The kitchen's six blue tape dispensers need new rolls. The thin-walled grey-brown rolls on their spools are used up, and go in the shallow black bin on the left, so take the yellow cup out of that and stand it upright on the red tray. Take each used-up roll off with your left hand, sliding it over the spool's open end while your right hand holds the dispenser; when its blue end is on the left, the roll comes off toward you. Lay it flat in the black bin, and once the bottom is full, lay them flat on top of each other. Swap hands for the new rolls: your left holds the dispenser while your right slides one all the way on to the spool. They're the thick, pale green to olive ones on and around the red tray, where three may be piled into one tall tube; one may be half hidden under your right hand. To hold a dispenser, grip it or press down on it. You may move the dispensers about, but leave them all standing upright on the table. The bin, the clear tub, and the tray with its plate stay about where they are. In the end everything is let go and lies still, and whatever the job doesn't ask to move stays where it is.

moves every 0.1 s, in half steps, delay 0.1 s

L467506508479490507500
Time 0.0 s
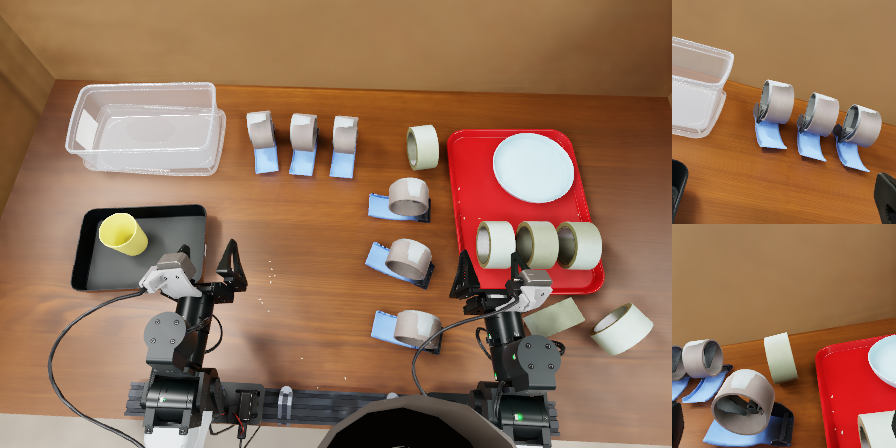C567 R565675310496501600598522504093 L446678313505509599595468498093

L433512516457480513500
L395518513448474520500
L380514509453478526500
L376530491467482528500
L381540480478490531500
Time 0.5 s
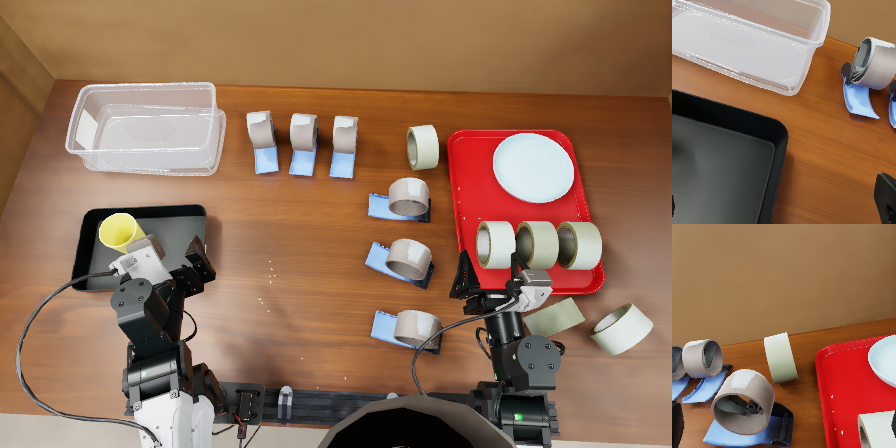C567 R565675310496501600598522504093 L425686314480542589593479530093

L390542475488494532500
L402560474485500528500
L432568484484506518500
L449560498486508514500
L477544523493512509500
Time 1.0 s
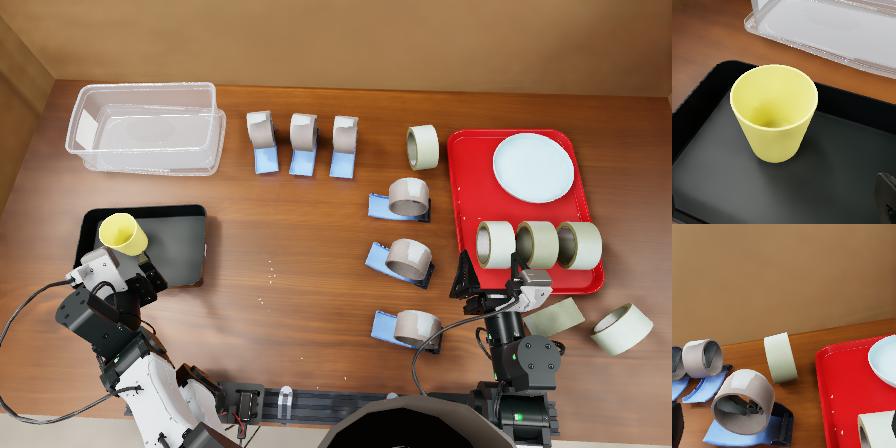C567 R565675310496501600598522504093 L399695309461546580590498544093

L490538535496512502500
L502530532498510498500
L505520528498506498500
L502502518
L499496510
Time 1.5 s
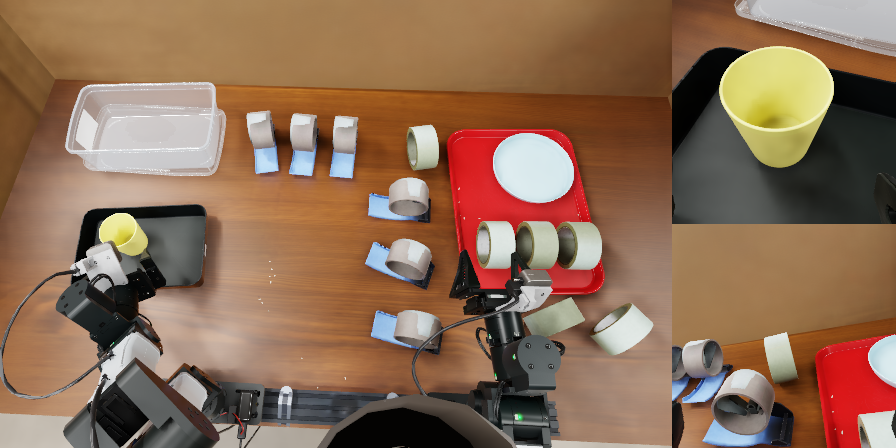C567 R565675310496501600598522504093 L396703314465548580592501540093

L495490507
L495490507
L495490509
L497490508
L497490506
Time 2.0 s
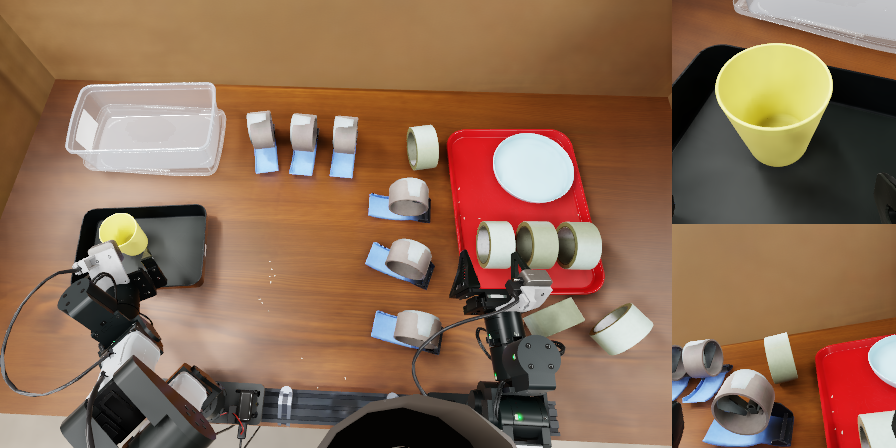C567 R565675310496501600598522504093 L396704314465549580592501540093

L495492505
L495492505
L496494502
hold
hold
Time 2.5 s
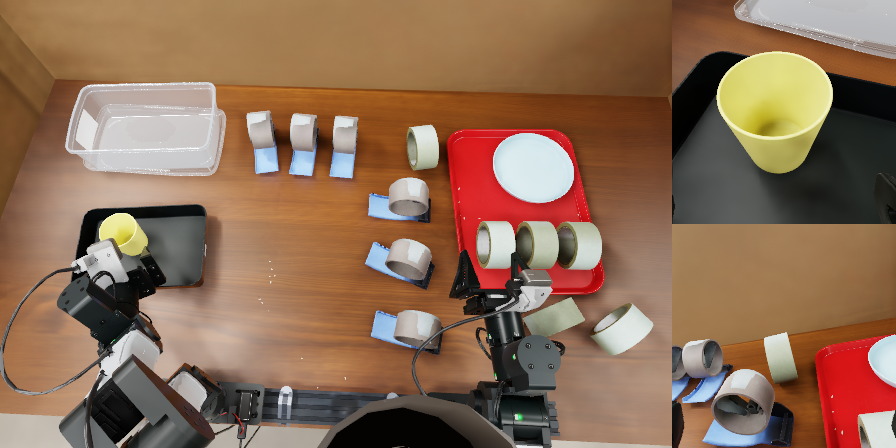C567 R565675310496501600598522504093 L396703315465548580592501540093

hold
L491508525
L482518549
L480528553
L483532542
L484530536
L482528534
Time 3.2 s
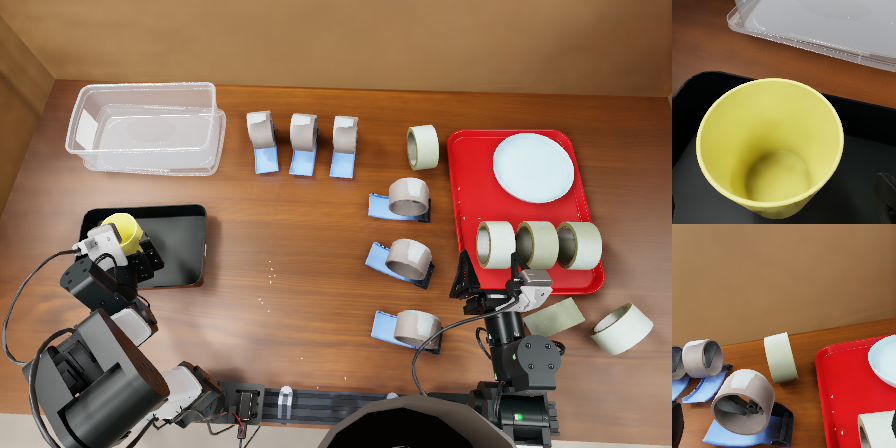C567 R565675310496501600598522504093 L392706325465547581592502539093

L484530532
L486530532
L491524523
L494518515
L497512506
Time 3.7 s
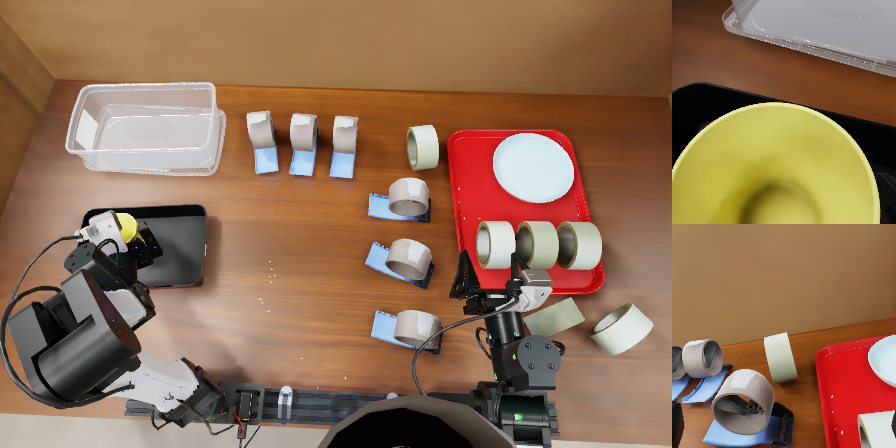C567 R565675310496501600598522504093 L389710332465547581592501539093

L500508502
L502508498
L504508498
L504508498
L504508498
L504508498
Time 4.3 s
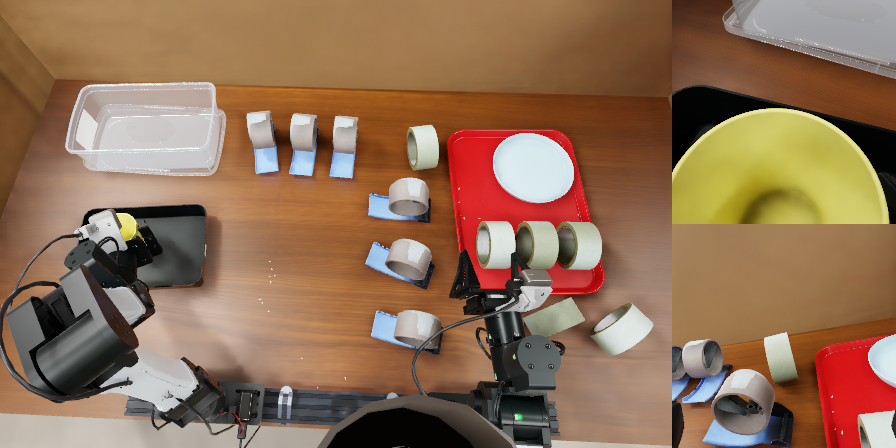C567 R565675310496501600598522504093 L389711333465547581592501539093

L504506498
L504504498
L502504498
L502504498
L502504498
L502502498
L502502498
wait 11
L500500500500500500460
L500500500500500500460
